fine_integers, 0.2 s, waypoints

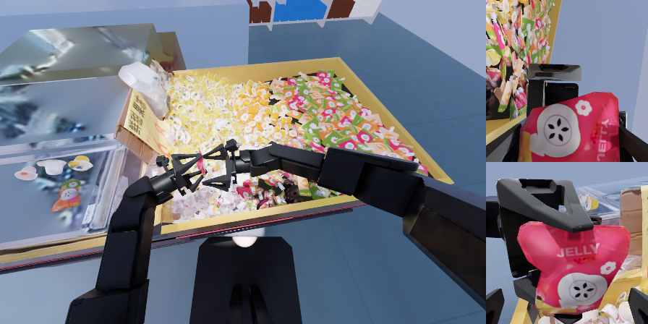R 439 137 318, -15 99 -1, 98 15 -14, 98. L 442 151 337, 61 -79 -9, 17 2 98, 73. Base. Camera 216 25 747, 50 0 -87, 1 -100 1
43874,13742,31769,-11764,-11876,-9900,9840,44225,15056,33664,15380,6544,3803,7306,0,0,0

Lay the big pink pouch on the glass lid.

43903,11881,31561,-11706,-11816,-9836,9956,44133,14990,33652,15394,6526,3727,6756,0,0,6
